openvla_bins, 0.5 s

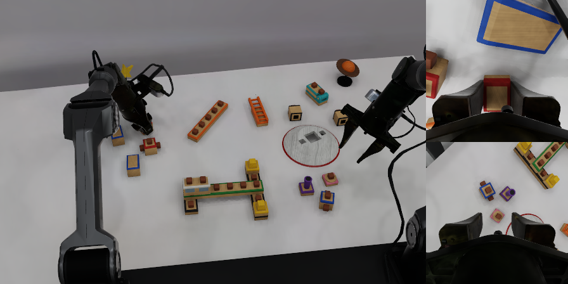R 315 18 1207, -39 69 61, -74 -63 24, 44. L -184 -44 1445, 28 49 83, -59 -59 55, 31. Camera 1047, 0 -68 -73

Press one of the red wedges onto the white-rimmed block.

128 128 128 128 128 128 113 130 115 111 128 129 129 0
